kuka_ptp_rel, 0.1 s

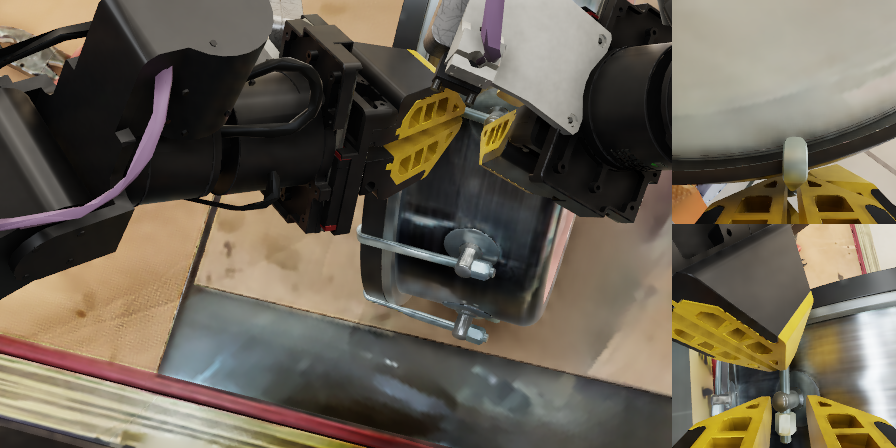R joints 24 86 108 -81 -23 -47, 272 -120 347, 28 56 -78, 95 -26 15, 19. L joints -50 90 87 -24 12 -114, 275 -82 336, 39 -81 -44, 61 -13 78, 5. Camera -60 -81 1035, 36 6 -93, 11 -99 -2

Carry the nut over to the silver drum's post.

R: PTP_REL {A1 0.76, A2 -1.84, A3 -2.19, A4 1.87, A5 1.65, A6 -0.47}
R: GRIP(24.4)
L: PTP_REL {A1 -0.09, A2 0.04, A3 -0.01, A4 0.12, A5 -0.01, A6 0.05}
L: GRIP(0.0)
